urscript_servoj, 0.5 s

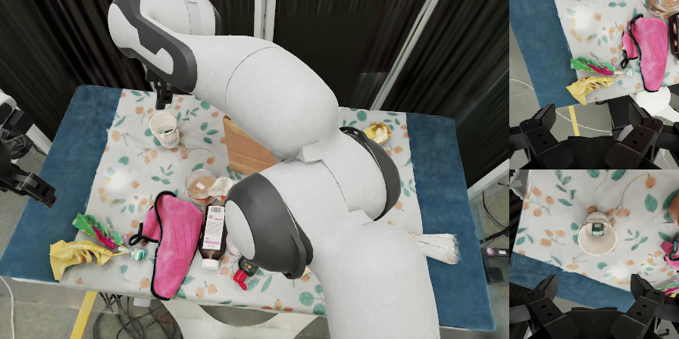R joints 21 49 17 -61 9 112 46, 622 225 202, -16 34 -93, -89 -46 -2, 85. L joints 4 -45 13 -155 9 110 -22, 300 349 305, 0 0 -100, -23 -97 0, 85. Camera 96 -67 866, 46 4 -89, 10 -100 0
servoj([0.3727, 0.8624, 0.2963, -1.0654, 0.1625, 1.9487, 0.8078]) # right
rq_move(0) # right
servoj([0.0681, -0.7810, 0.2234, -2.7013, 0.1640, 1.9264, -0.3901]) # left
rq_move(0) # left

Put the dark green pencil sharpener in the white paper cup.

servoj([0.3652, 0.8441, 0.2994, -1.0970, 0.1758, 1.9567, 0.8024]) # right
